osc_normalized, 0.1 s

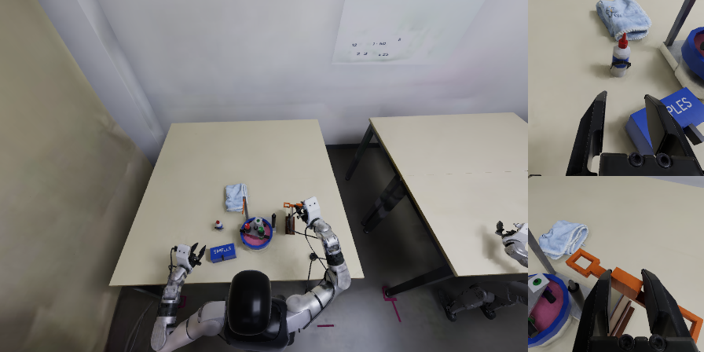R 400 -181 269, 86 40 -31, 43 -90 4, 26. L 274 261 127, 88 -30 -36, -31 -95 2, 35. Camera -65 -41 1072, 62 1 -79, 0 -100 -2

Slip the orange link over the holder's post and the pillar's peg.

[-0.007, 0.145, -0.026, 0.010, 0.025, 0.181, 0.99, 0.000, 0.000, 0.003, 0.000, 0.000, 0.000, 0.11]
